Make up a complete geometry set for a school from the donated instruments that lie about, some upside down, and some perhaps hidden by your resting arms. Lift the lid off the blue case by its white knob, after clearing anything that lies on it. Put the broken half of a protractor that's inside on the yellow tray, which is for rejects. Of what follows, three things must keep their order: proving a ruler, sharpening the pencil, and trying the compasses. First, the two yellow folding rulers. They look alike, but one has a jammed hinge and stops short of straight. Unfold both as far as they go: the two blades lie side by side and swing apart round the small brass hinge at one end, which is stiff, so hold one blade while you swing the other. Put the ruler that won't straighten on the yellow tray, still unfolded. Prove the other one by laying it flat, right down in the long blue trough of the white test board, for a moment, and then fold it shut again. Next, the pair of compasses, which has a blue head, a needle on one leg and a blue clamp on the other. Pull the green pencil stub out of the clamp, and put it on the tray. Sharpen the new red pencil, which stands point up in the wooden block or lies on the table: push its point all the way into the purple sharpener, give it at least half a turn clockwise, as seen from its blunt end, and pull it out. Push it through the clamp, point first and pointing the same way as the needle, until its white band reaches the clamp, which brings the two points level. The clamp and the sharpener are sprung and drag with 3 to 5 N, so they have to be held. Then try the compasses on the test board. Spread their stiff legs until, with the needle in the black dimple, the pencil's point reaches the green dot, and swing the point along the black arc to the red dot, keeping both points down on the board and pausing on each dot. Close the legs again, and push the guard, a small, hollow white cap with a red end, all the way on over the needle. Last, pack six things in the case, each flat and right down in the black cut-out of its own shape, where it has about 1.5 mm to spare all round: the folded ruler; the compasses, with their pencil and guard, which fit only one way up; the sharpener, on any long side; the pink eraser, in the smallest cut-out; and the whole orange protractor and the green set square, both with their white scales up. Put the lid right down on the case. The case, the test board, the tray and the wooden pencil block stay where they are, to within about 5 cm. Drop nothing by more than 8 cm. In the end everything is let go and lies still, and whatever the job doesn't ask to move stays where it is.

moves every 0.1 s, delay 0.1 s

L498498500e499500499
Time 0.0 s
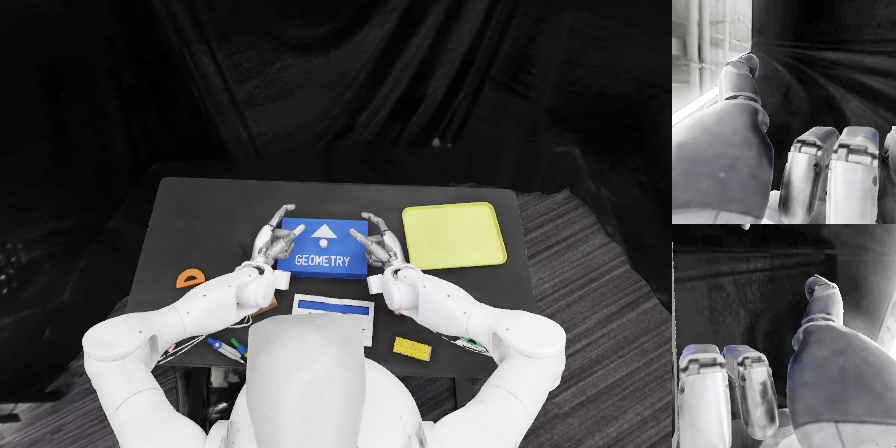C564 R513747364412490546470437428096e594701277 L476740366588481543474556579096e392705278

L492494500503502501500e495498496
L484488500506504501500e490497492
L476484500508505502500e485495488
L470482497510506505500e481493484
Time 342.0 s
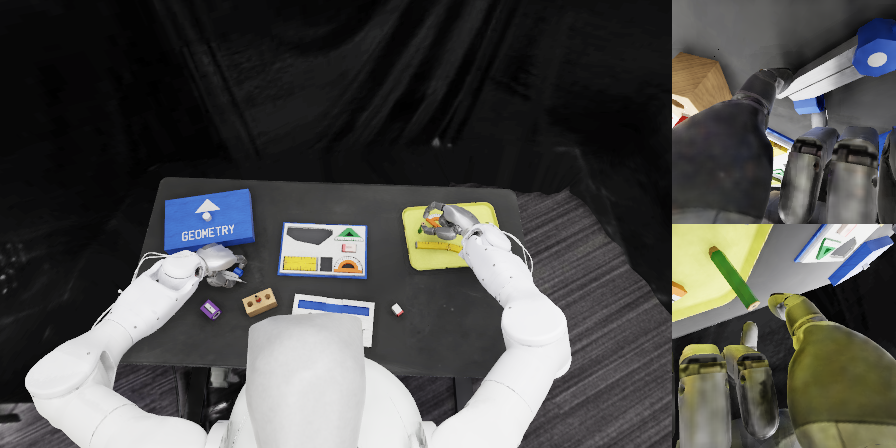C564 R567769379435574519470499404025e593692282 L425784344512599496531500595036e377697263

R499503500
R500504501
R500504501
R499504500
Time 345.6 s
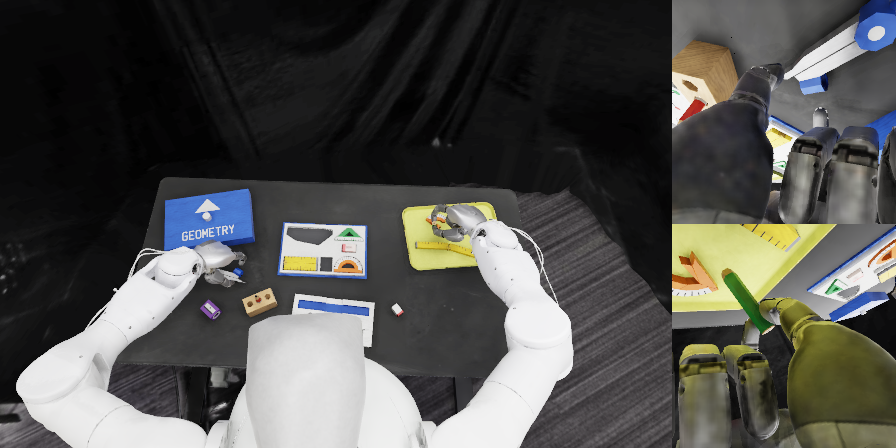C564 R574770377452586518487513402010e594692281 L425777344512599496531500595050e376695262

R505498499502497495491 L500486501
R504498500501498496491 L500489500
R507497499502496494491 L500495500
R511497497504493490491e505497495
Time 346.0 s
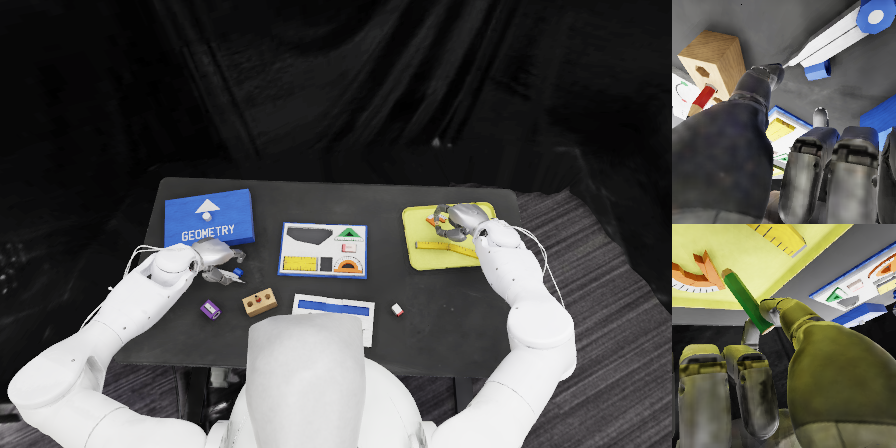C564 R576769377457589518493517402010e595690280 L425773344512599496531500595050e374693261

R510497498504494491492e505498495
R510498497504494491492
R512498497504493488492
R510499498503494491492
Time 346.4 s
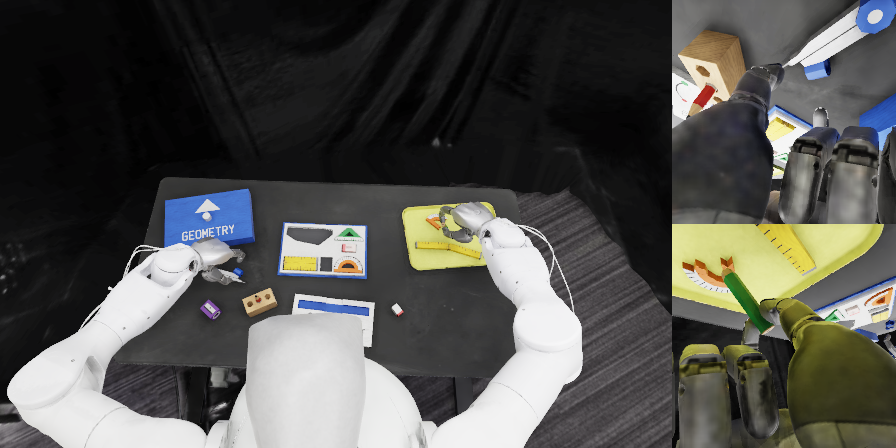C564 R581768376470593520506523403010e597689279 L425772344512599496531500595050e374693261

R510499498504494491492
R512500497504493489492
R510499498503495491492
R509499498504494491492
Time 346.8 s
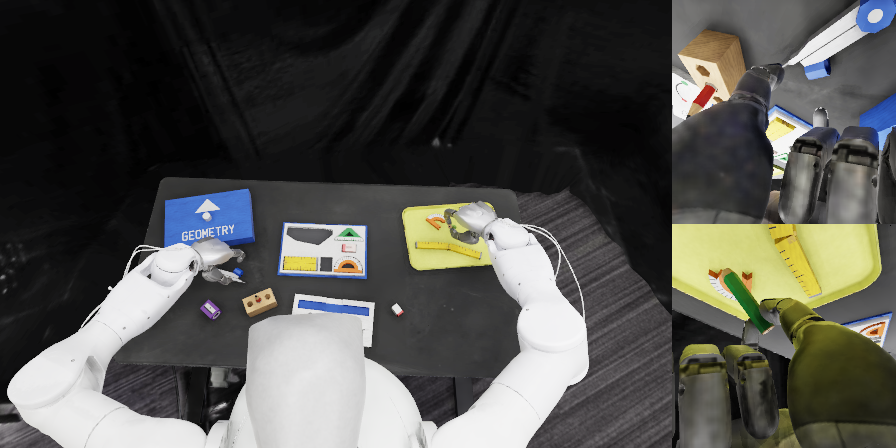C564 R586768374482596523519527406010e598686279 L425772344512599496531500595050e374693261

R512500498505493489492
R510500498503494491492
R510500498503494491492
R512501497504493489492
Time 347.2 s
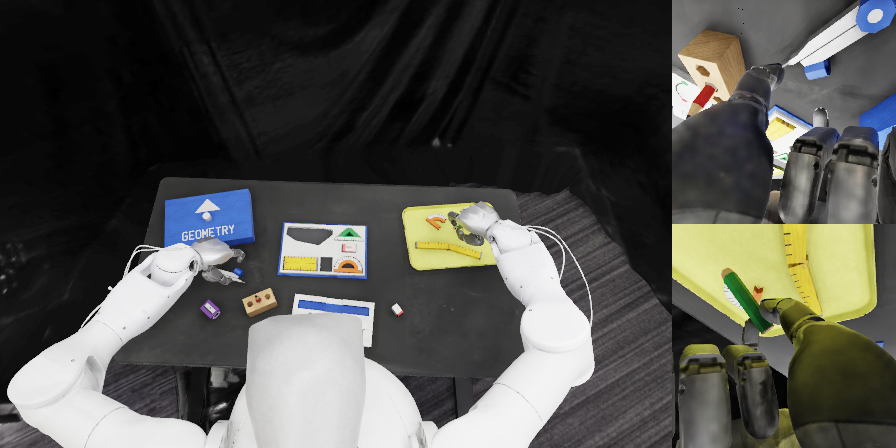C564 R590768373493596528533528410010e599685278 L425772344512599496531500595050e374693261

R509501498503494491492
R509501498504494491492
R512501497505493489492
R510501498503495491492
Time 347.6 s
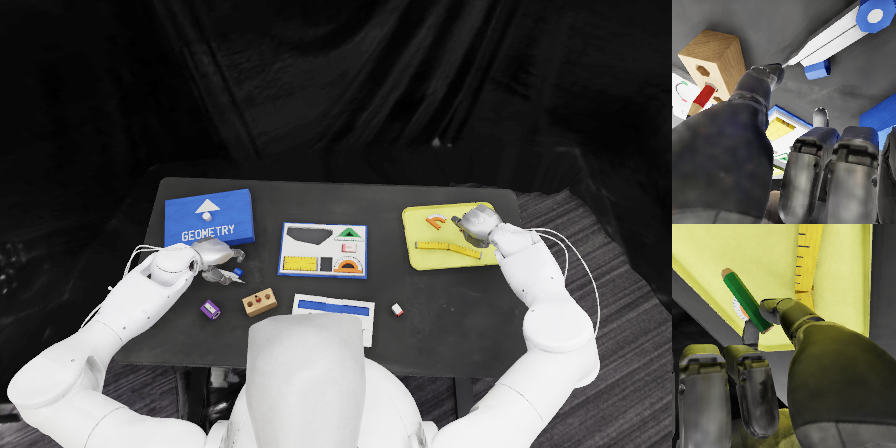C564 R595769372505594534546528416010e599683278 L425772344512599496531500595050e374693261

R509502498503495491492
R511503497504493489492
R510502498504494492492
R509502498504494492492
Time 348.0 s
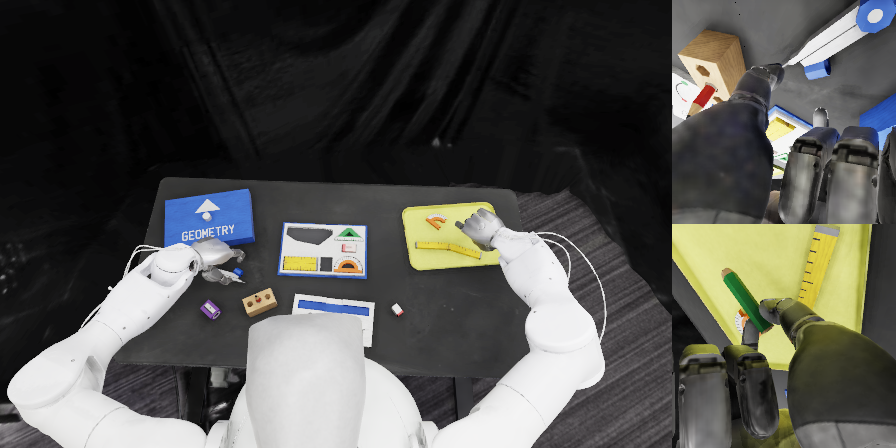C564 R600770371516590540557525422010e600682277 L425772344512599496531500595050e374693261

R512504497504493489492
R510503498503494491492
R508503498503495492492
R508503499503495492492
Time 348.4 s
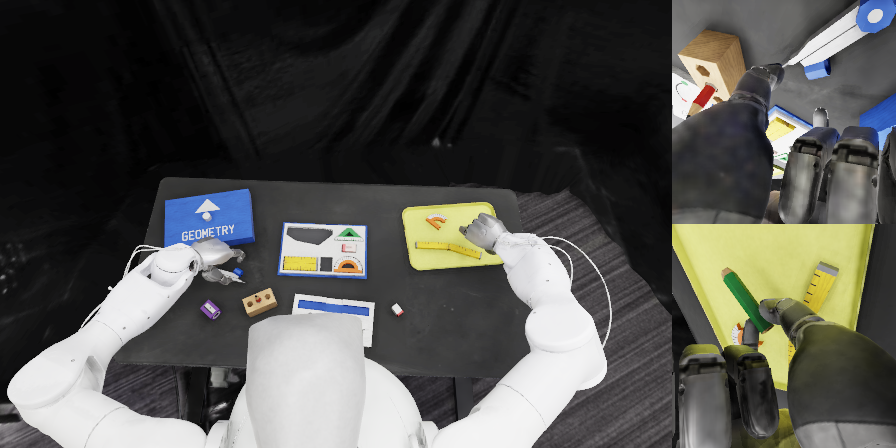C564 R605772370524585546568520429010e600682277 L425772344512599496531500595050e374693261

R508504499503495492492
R506503499503495494492
R505503498502496495492
R506503498502497494492e495496506
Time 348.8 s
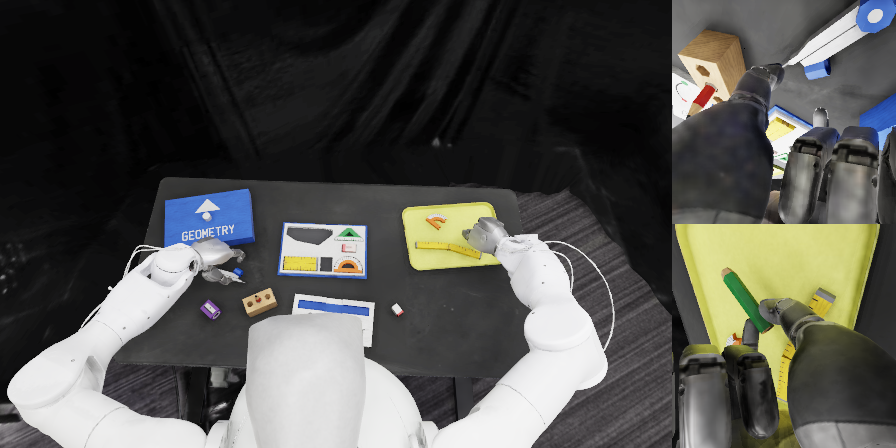C564 R608773370529580552574515435010e600682277 L425772344512599496531500595050e374693261

R505503499502497495492e494495508
R503502500502497496492
R504502499501497496492
R503502500501497496492
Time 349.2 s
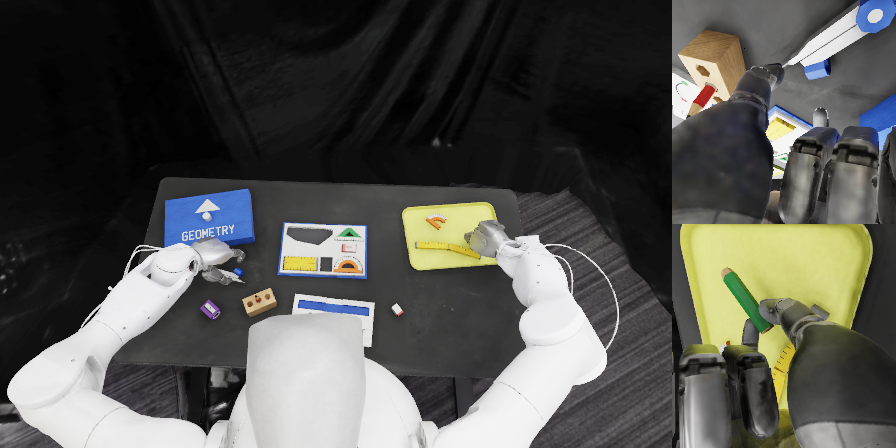C564 R610775369533576556578511439010e598681279 L425772344512599496531500595050e374693261

R502502500501498497492
R502501499501498498492e493496509
R503501499501498498492e491495510
R502500501501498497492
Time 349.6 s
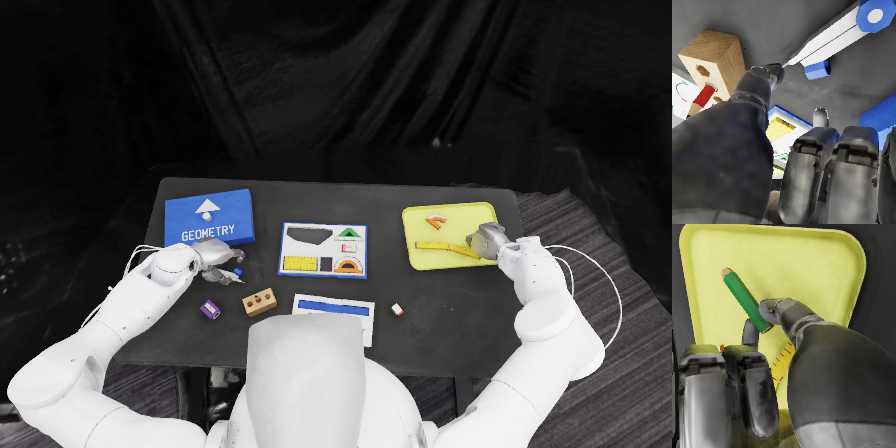C564 R612776368534574558581508442010e597680281 L425772344512599496531500595050e374693261

R502501500501499497492
R502501500501499498492
R502501500501498498492e493499508
R502502500501498498492e491498510
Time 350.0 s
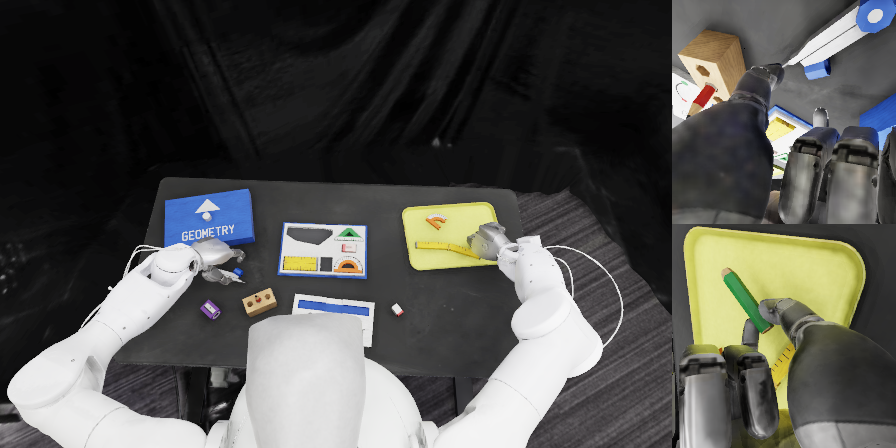C564 R613776368536572560582506443010e596680282 L425772344512599496531500595050e374693261

R501500501502498498492
R501501500501498498492
R502502499501499497492
R502502499501499497492
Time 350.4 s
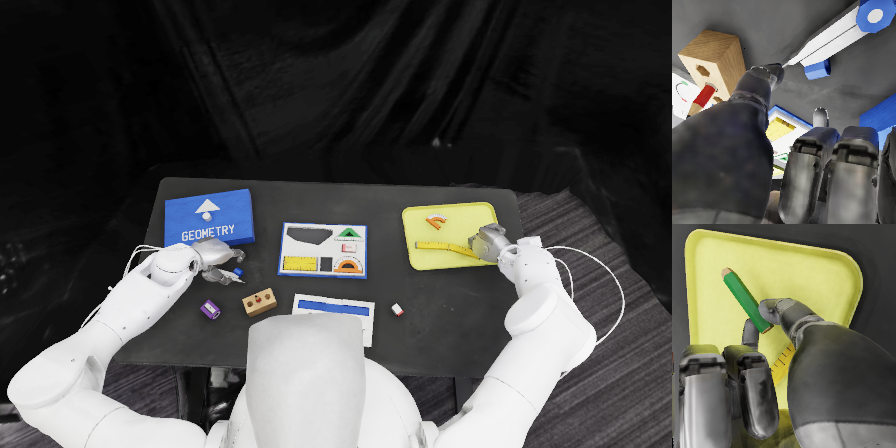C564 R614777368537569562584504446010e593680284 L425772344512599496531500595050e374693261

R502501500501498498492e492500507
Re493500507
hold
hold
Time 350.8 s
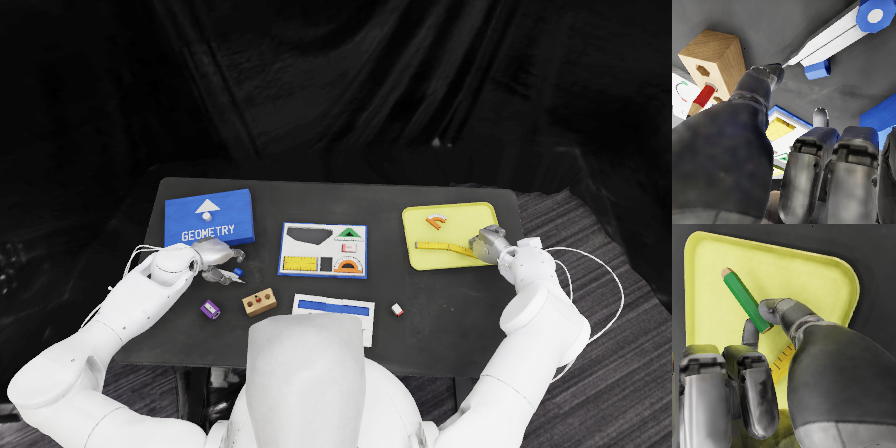C564 R615777368537568564585502447009e592680286 L425772344512599496531500595050e374693261

hold
R500503500
R500506500
R499507500
R499506500
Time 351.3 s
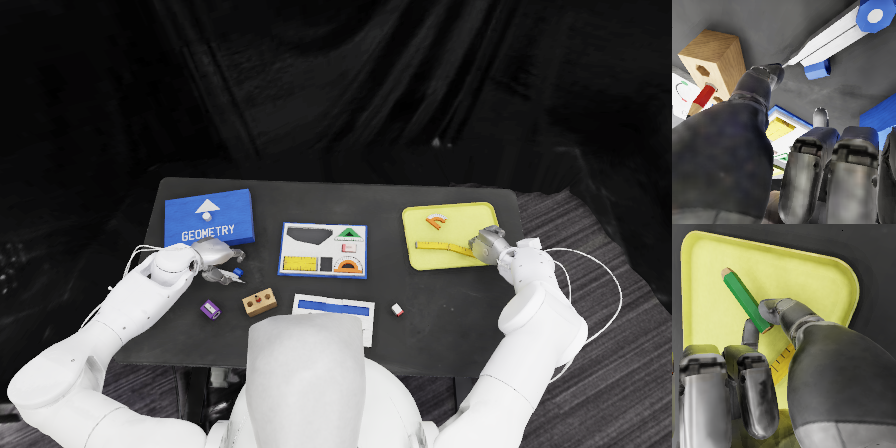C564 R615779368537567564585502448009e591682286 L425772344512599496531500595050e374693261

R499505500
R499504500
R500504500
R500505500e494505504
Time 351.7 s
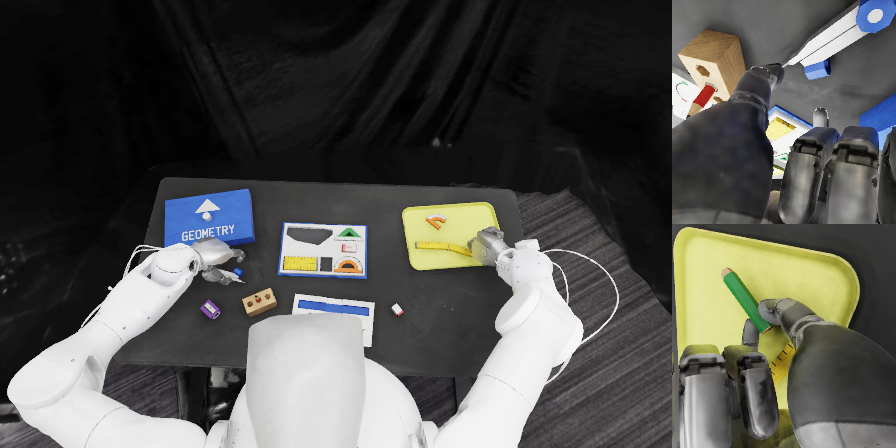C564 R615781368537567564585502448009e590684286 L425772344512599496531500595050e374693261

R499505500e494504504
R499504501
R500503500
R499503500
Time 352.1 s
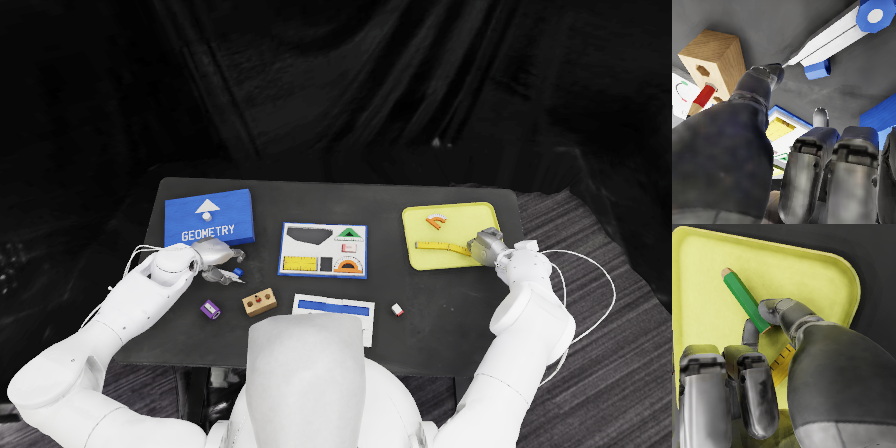C564 R615782368537567564585502447009e589686287 L425772344512599496531500595050e374693261

R499503500
R499503500
R500502500
R500503500
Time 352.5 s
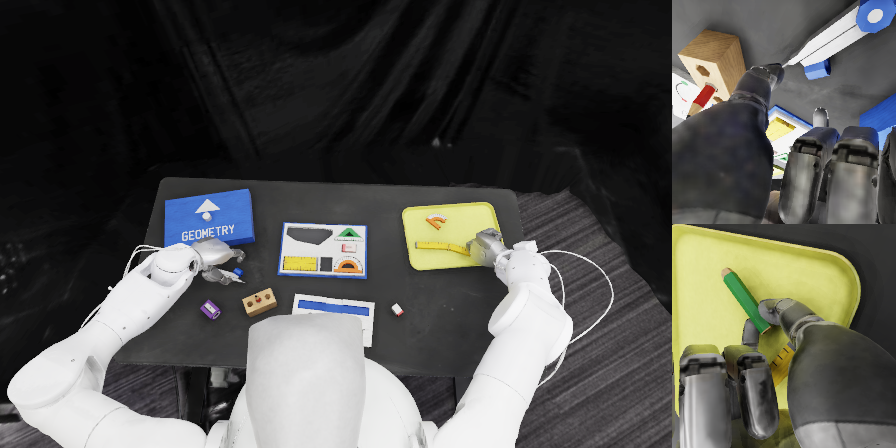C564 R615783368537567564585502448009e589687287 L425772344512599496531500595050e374693261

R500504500
R499504500
R499504500
R499503500
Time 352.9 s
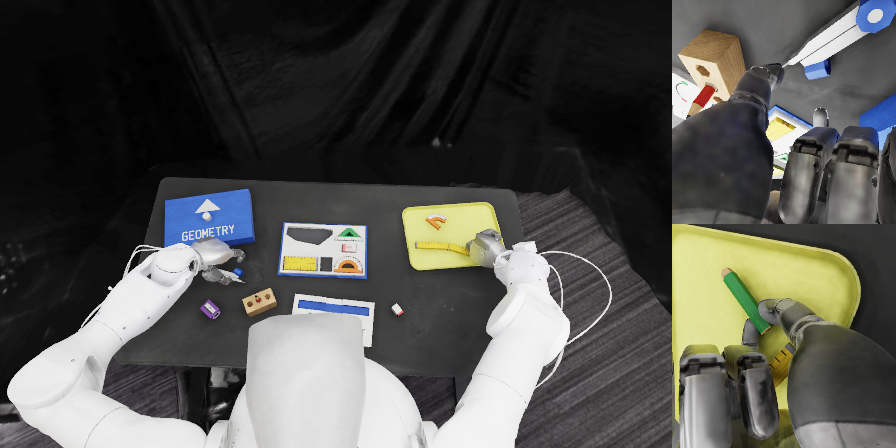C564 R615785368537567564585502447009e588689287 L425772344512599496531500595050e374693261

hold
hold
hold
hold
R500500499500501500514 L500497495502502502481
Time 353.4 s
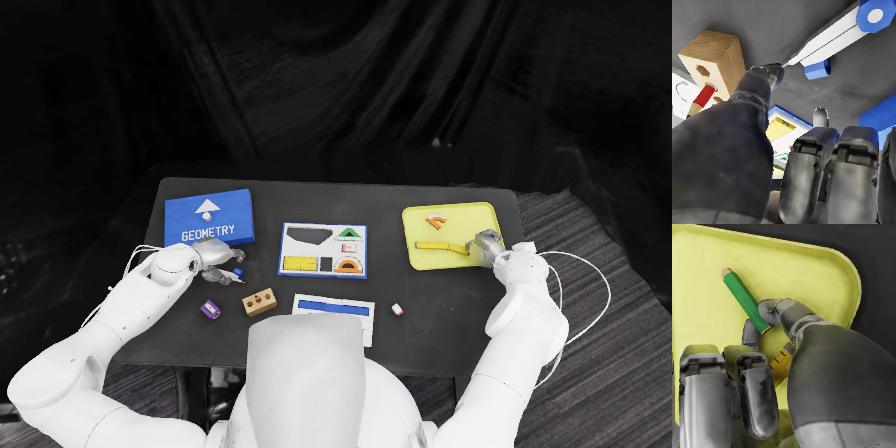C564 R615785368537567564585503447009e588689287 L425772344512599496531500595050e374692260

R500500500500501500509 L500493490503505504481
R500500500500500500505 L500492490503505505494
L500492490503504506500
L499494492502503504500
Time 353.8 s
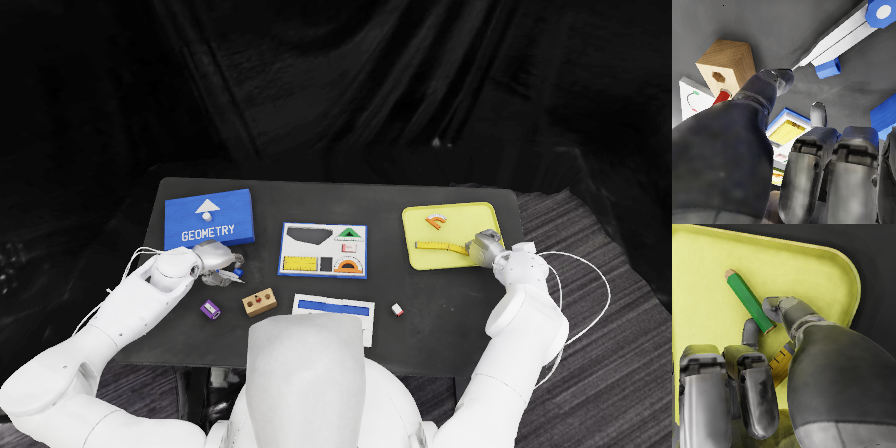C564 R615785368538567564585503447015e588689287 L425770340506600499538499593032e373691258

R500499500499500500507 L503495493502503503500
R501498500499500500507 L506494491502504504500
R500498500 L506494491502504505500
R500497500 L506494491503503505500
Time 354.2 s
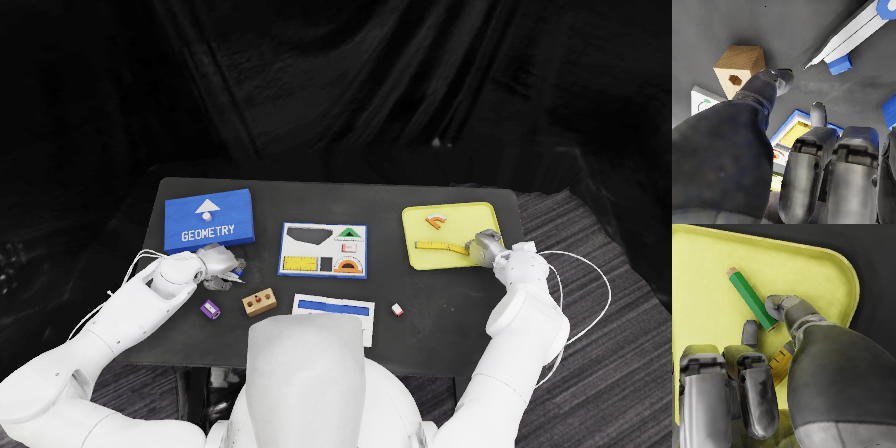C564 R615785368537568563585502447020e588689287 L427767337500600502543499590032e371689255

R501496500 L507493491503503504500
R501497501 L504495494502503503500
R500493501 L505496494501503503500
R500488500 L508496492502503504500
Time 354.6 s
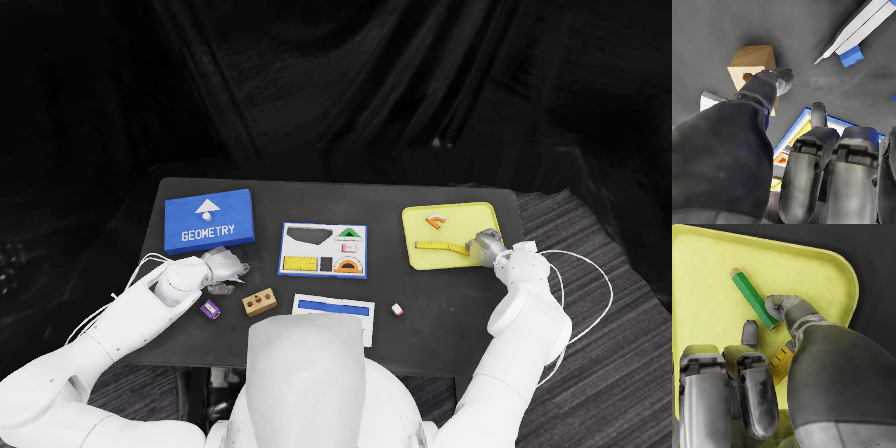C564 R615784368537568563585502447020e589687287 L430764333494600505548498588032e371688254

R501485501 L509495493502503504500
R501485501 L510495493502503503500
R501486500 L510495493502503503500
R501487500 L508495492502502504500
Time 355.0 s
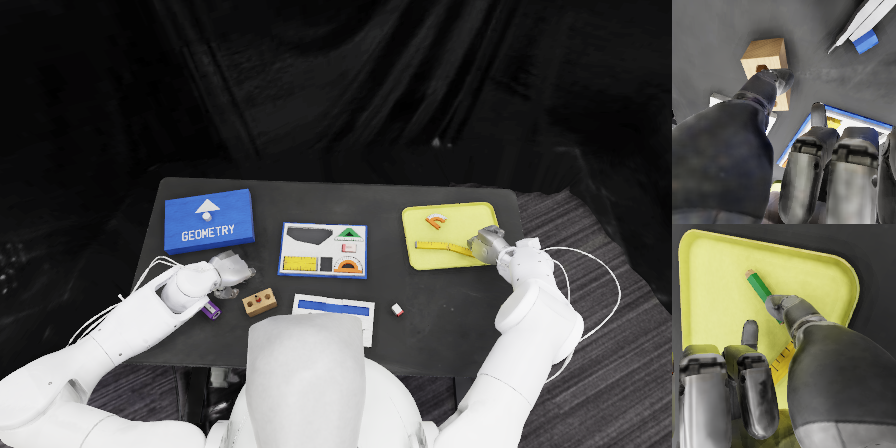C564 R615778368537568563585502447020e590681287 L434762330489599508552499586032e370687254

R501488501 L508495494502502503500
R500493501 L507496495501502502500
L508497496501502502500
L507498496501502502500
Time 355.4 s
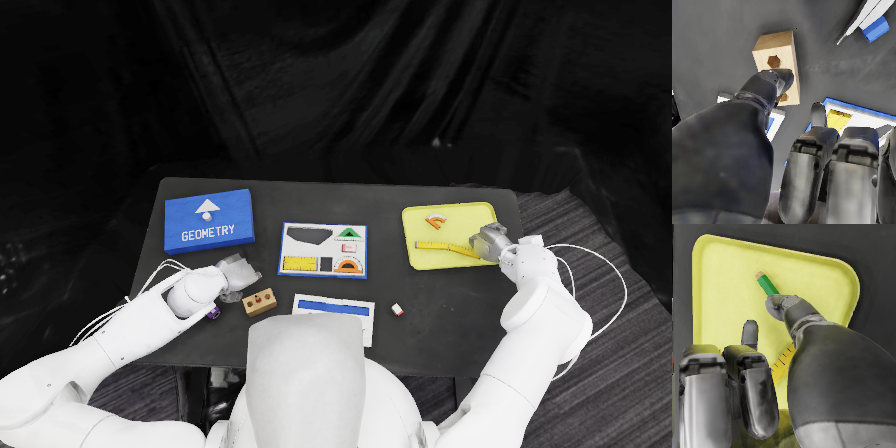C564 R615774368537568563585503447020e591677287 L438760328485598510555499584032e370687254

L506498496501501502500
L506498497501501502500
L506498497
L505498498501501501500
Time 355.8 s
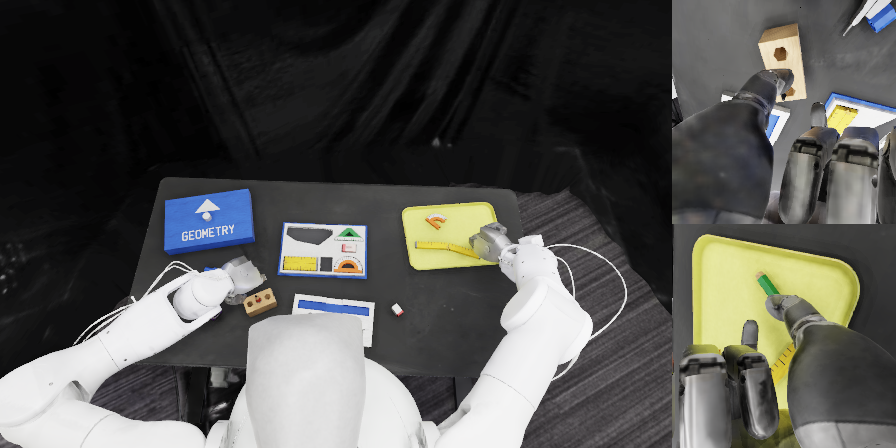C564 R615774368537568563585502447020e591677287 L441759326483598512556500583032e371687255

L504498498
L504499498501501501500
L504499498
L503499498
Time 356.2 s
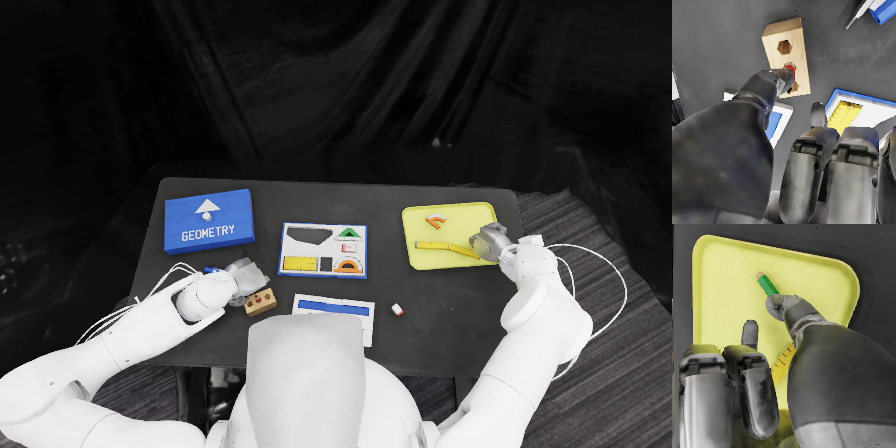C564 R615774368538568563585502447020e591677287 L443759325481597513558500582032e371687256

L502499499501501501500
L503499499
L503499498e501495504
L503499498e501494504
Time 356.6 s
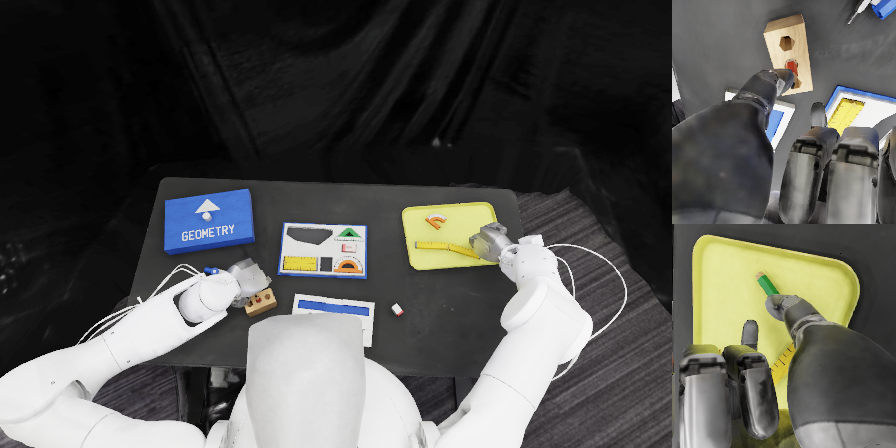C564 R615774368538568563585502447020e591677287 L444758324481597514558500581032e371687256

L503498500501501501500
L503499499
L502499498
L502499498
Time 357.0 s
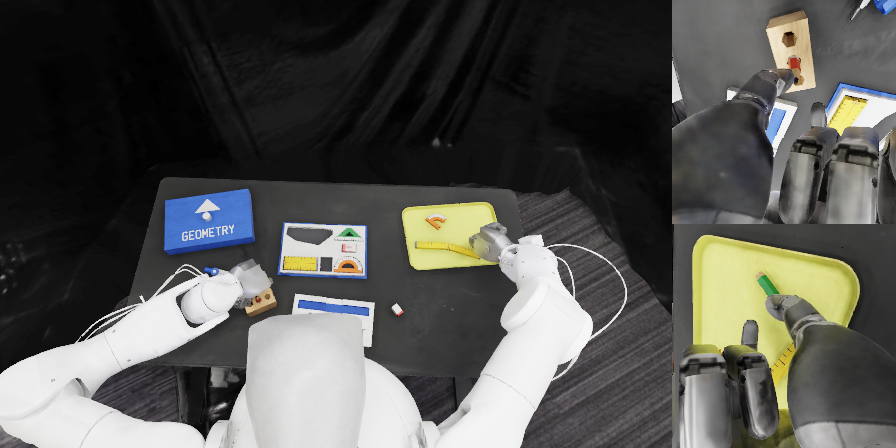C564 R615774368538568563585502447020e591677287 L445758324480597515559500581032e372686257

L503499499500501501500
L503499499
L502499499
hold
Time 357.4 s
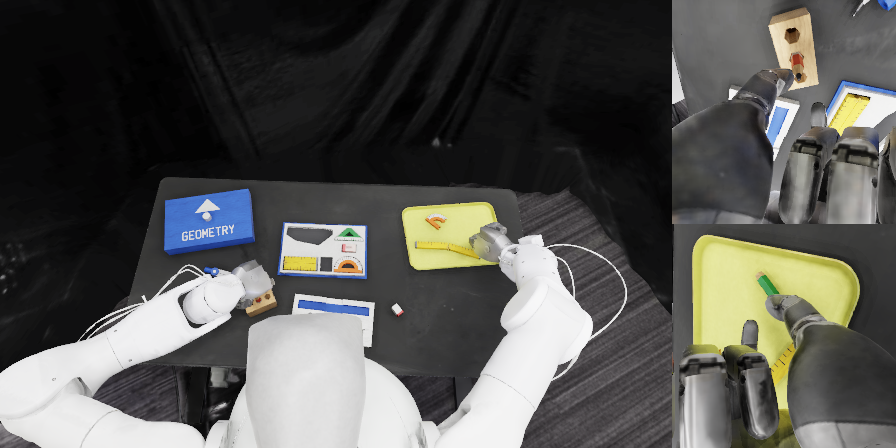C564 R615774368538568563585502447020e591677287 L446757323479597515560501580032e372686258

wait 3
L499506499
L498510499500500501500
L498511499
L498510499500500501500
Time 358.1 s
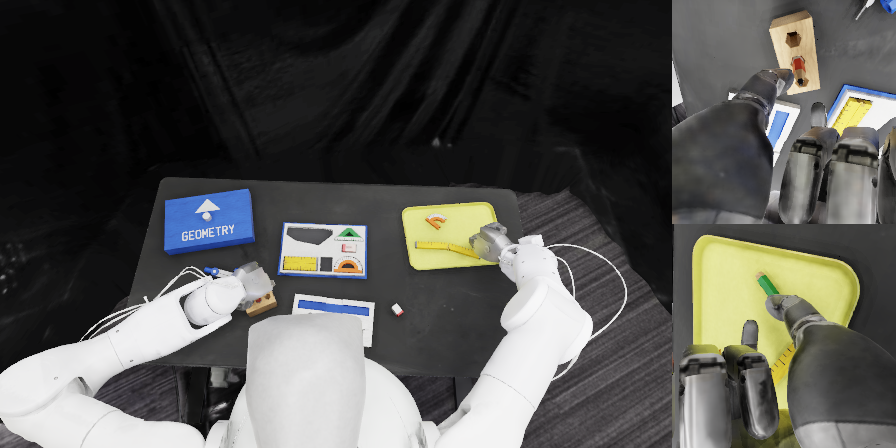C564 R615774368538568563585502447020e591677287 L446760323478596515560501580032e372687258

L499508499
L499507499500500501500
L499507499
L499507500500500501493
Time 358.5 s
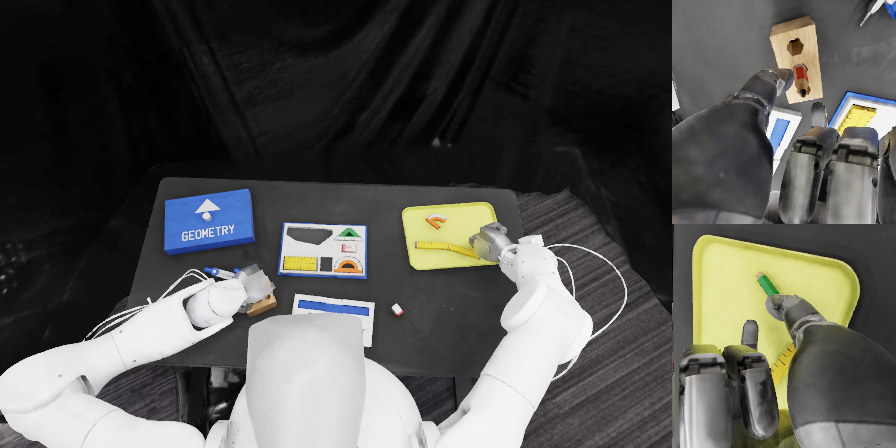C564 R615774368538568563585502447020e591677287 L445764322477596515560502580032e373688259

L500506500500500501493
L500505500e501496505
L499505500e501495504
L500503501
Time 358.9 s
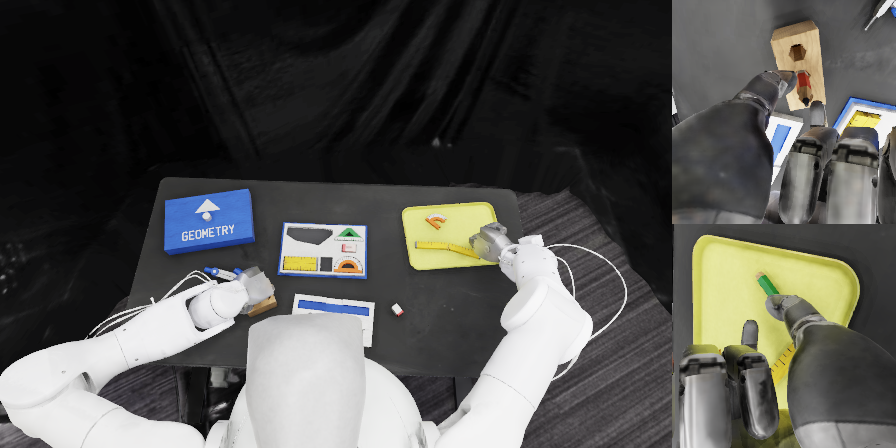C564 R615774368538568563585502447020e591677287 L445766322476596514560503580026e373687260

L500504500
L500504500
L500504500
L500503500
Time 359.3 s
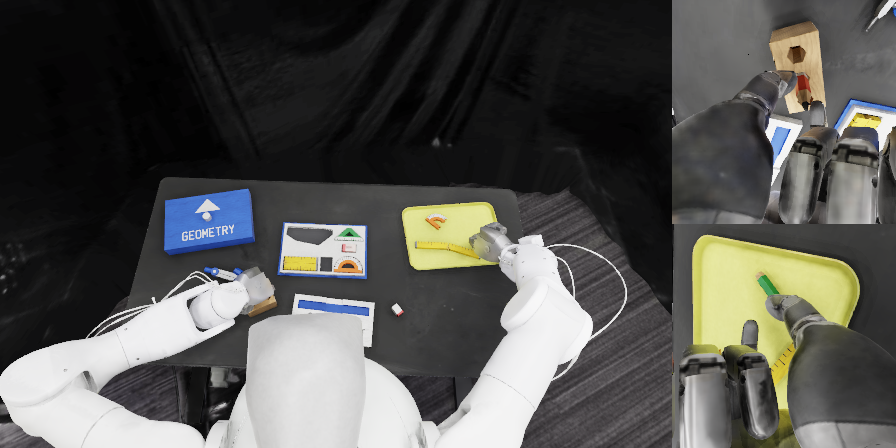C564 R615774368538568563585502447020e591677287 L445768322476596515560503580026e373687261

L500503500
L500503500
L500503500500500500489e501495504
L501503500500500500489e502495505
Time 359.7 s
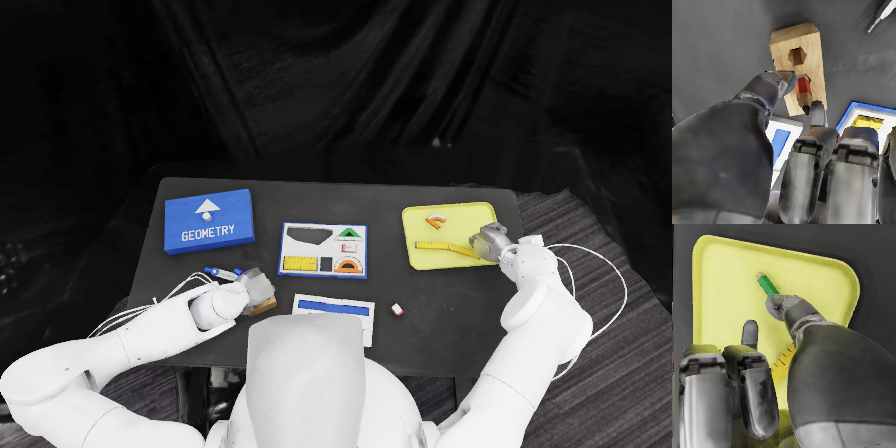C564 R615774368538568563585502447020e591677287 L445769322476596514560503580022e374688261

L501502501
L501503500
L501503500
L501503499
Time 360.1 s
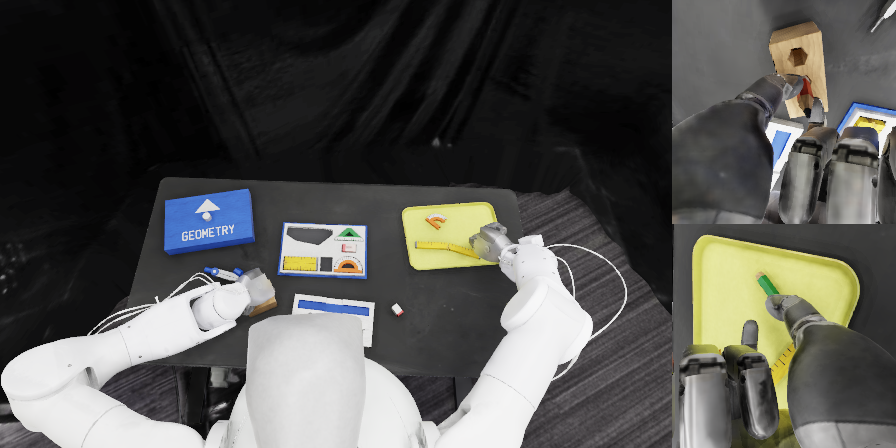C564 R615774368538568563585502447020e591677287 L445770322476596514560503580014e374687262

L500502500500500500492
L500500500500500500491
hold
hold
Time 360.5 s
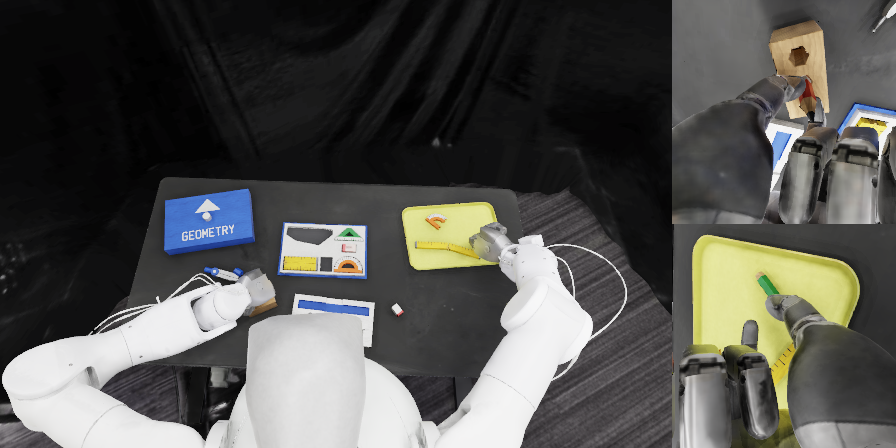C564 R615774368538568563585502447020e591677287 L446771322476596514560503580010e374687263

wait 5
L500494500
L500488500
L500487500
L500487500
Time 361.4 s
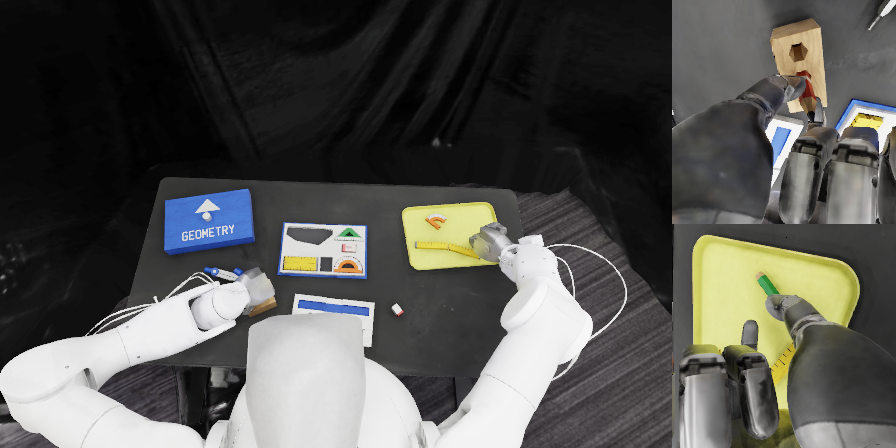C564 R615774368538568563585502447020e591677287 L446767322476596514560503580010e374686262

L500486500
L500486500
L500490500
L500490500
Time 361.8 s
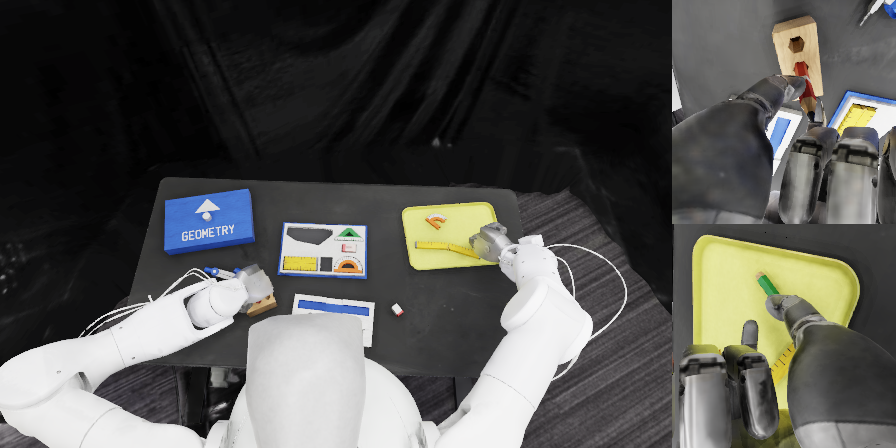C564 R615774368538568563585502447020e591677287 L445762322476596514560503580010e373684260

L500487500
L500486500
L500486500
L500490500
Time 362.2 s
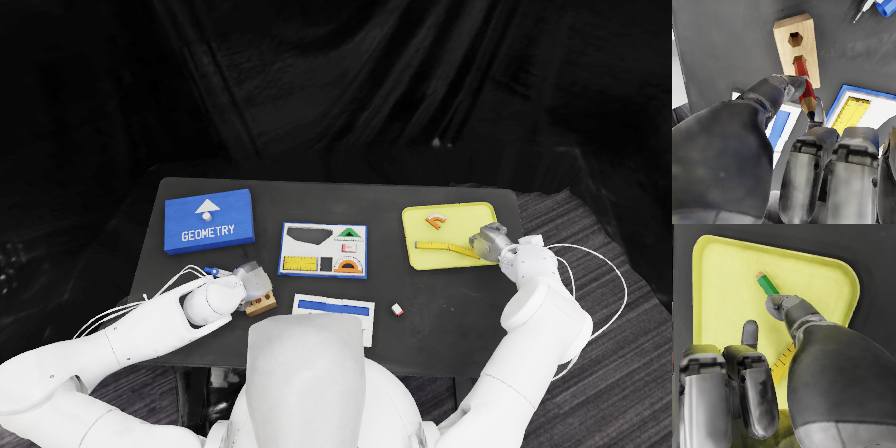C564 R615774368538568563585502447020e591677287 L445756322476596514560503580010e372683259

L500496500
hold
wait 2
R495499498500500503506 L502500500499499497500
R489498496500500505506 L504500501498498495500
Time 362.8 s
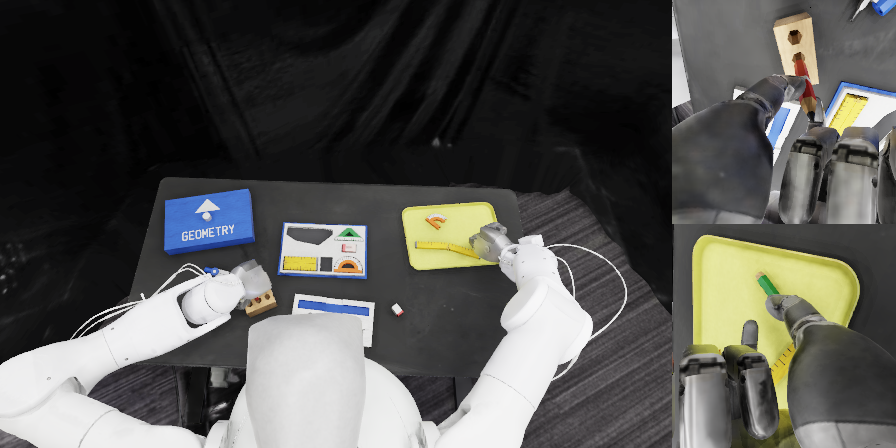C564 R614774368537568563585503447022e591676286 L446754322477596514559503580010e372682259

R487496497499499505500 L505500502497498495500
R487496497499499506500 L505499502498498495500
R488497497499500506500 L505499502498498495500
R488497497499500505500 L504500502498498495500
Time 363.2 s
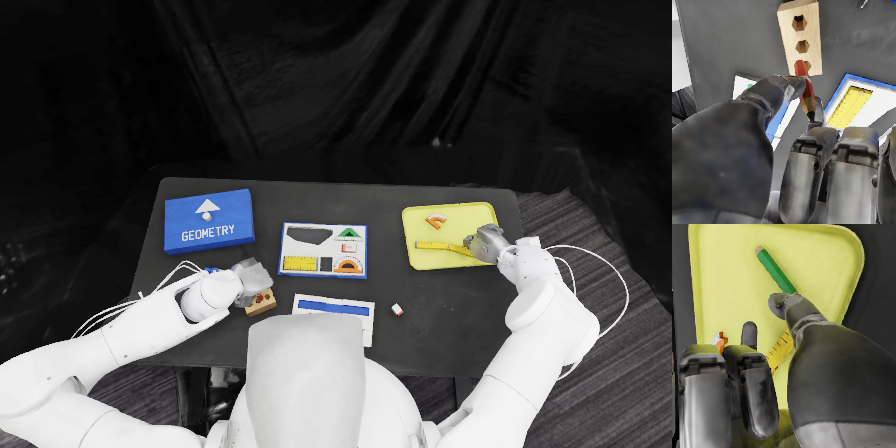C564 R609773366531572562585509447025e592674286 L448754323484598510557501582010e372682259

R487496496500499506500 L505500501498498495500
R487496496499499506500 L505500502498497495500
R488497497499500505500 L505500503498497495500
R488497497499500506500e507498493 L505500502498498495500
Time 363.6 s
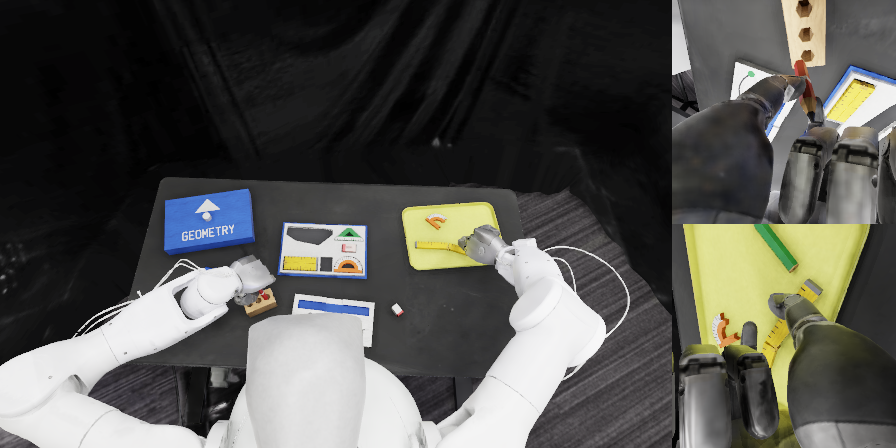C564 R603771364524575561584515448025e593671285 L450754324491599507554499584010e372683259

R487497497499500506500e509499492 L505500502498498495500
R488497496500499505500 L505500501498498495500
R488497496500499505500 L505500501498498495500
R487496497499500506500 L505500502498498495500
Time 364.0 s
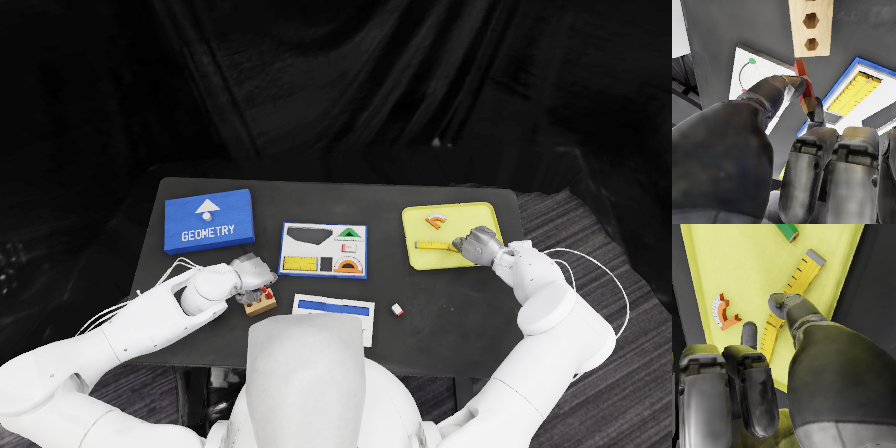C564 R598770363517578560583522448025e595670282 L452754324499600503551498586010e372684259

R487496497499500506500 L505500502498498495500
R487497496499499506500 L505500502497497495500
R488497496499499506500e507501492 L505500502497497495500
R488497497499500505500e509502491 L504500502498498495500
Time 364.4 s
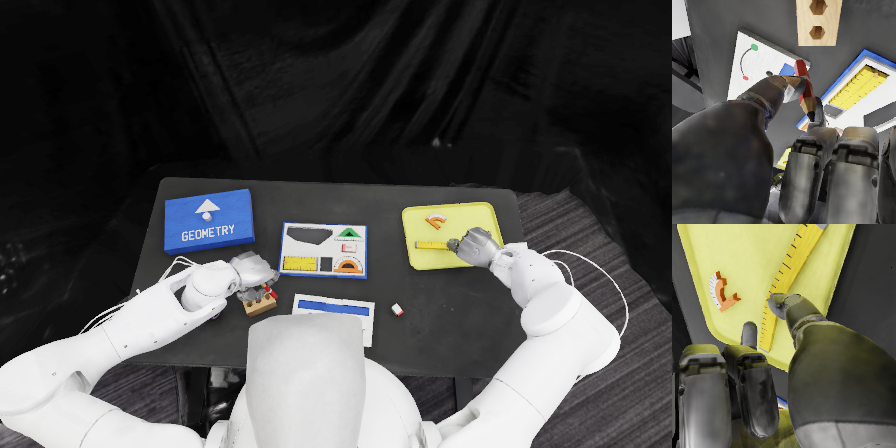C564 R592769361509580559581528448025e596669281 L454754325507600500547497588010e372684260

R489498496499500505500 L504500502498498495500
R488496497499500506500 L505499502498498495500
R487496496499499506500 L505499502498498495500
R487497496499499506500 L505500501498497495500
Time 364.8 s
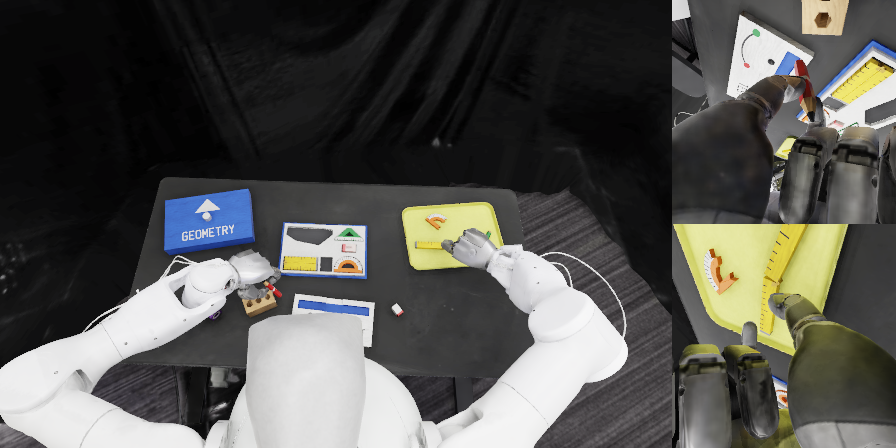C564 R587767359503582557578534448025e599669279 L456753326515599497544496590010e373685260

R487497497499500506500e509505490 L505500501498497495500
R487497497499500505500e510506487 L505500502498498495500
R490498495499500505500 L505500502498498495500
R488497496499499506500 L505500502498498495500
